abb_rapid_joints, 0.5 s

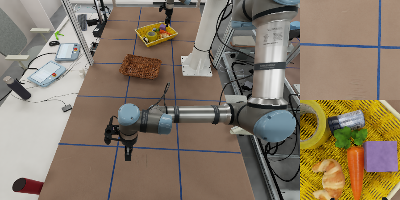R joints 29 -117 127 -60 109 87, 248 -496 125, 0 -1 -100, -32 -95 0, 75. L joints -93 -87 -91 -98 -131 -4, 492 879 239, 9 8 -99, 3 -100 -8, 88. Camera 374 1117 1003, 3 -58 -82, -100 -4 -1
T_ROB_R: MoveAbsJ [28.9,-117.0,127.4,-59.9,108.6,87.4], vmax, fine, tool0;
T_ROB_R: g_MoveTo 74.7;
T_ROB_L: MoveAbsJ [-93.1,-86.8,-91.3,-98.1,-131.0,-4.5], vmax, fine, tool0;
T_ROB_L: g_MoveTo 87.8;

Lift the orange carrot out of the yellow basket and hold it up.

T_ROB_R: MoveAbsJ [27.5,-114.4,121.6,-56.3,107.7,88.1], vmax, fine, tool0;
T_ROB_R: g_MoveTo 46.8;
